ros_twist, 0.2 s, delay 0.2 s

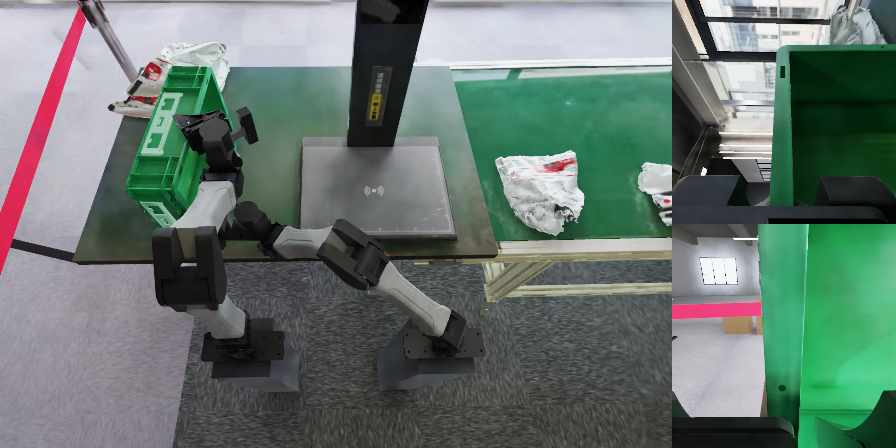R 269 392 72, 3 100 -2, 100 -3 -1, 62. L 469 390 291, 84 55 -2, -2 -1 -100, 15. Camera -140 34 914, 47 -2 -88, -2 -100 1

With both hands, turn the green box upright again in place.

right_twist: {linear: {x: 0.000, y: 0.000, z: 0.000}, angular: {x: 0.00, y: 0.00, z: 0.00}}
right_gripper: {position: 0.023}
left_twist: {linear: {x: 0.000, y: 0.000, z: 0.000}, angular: {x: 0.00, y: 0.00, z: 0.00}}
left_gripper: {position: 0.000}
